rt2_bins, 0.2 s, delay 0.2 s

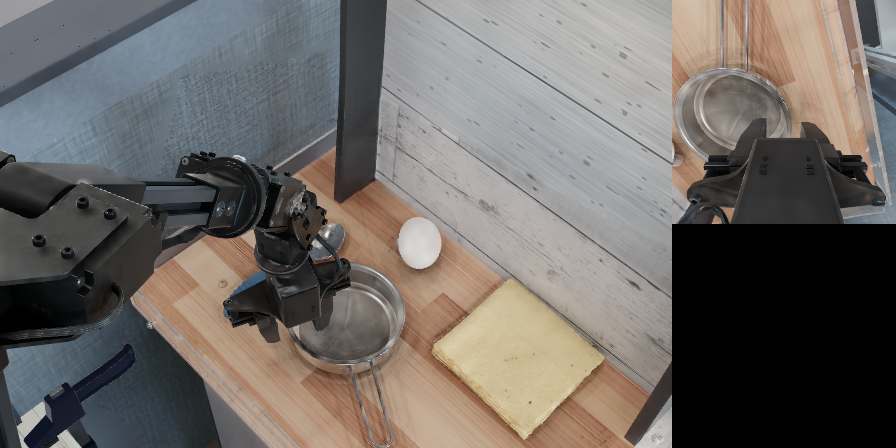R 265 109 38, 4 2 -100, -94 34 -3, 29. Camera 42 -194 645, 41 46 -79, 75 -66 0

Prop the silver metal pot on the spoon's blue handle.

0 128 128 124 128 127 128 134
